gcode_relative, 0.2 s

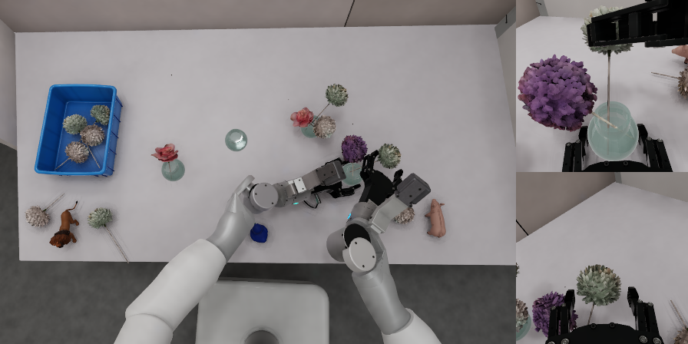R 501 -317 122, 78 -50 -36, -60 -77 -23, 65. L 505 -260 22, 28 -90 -34, -96 -29 0, 60. Camera 295 -15 895, 25 -1 -97, -4 -100 0

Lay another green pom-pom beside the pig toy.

T1 G91 G1 X8.1 Y-2.7 Z-2.5 A-0.2 B-0.1 C0.0 S65.8
T2 G91 G1 X0.0 Y0.0 Z0.0 A0.0 B0.0 C0.0 S46.6
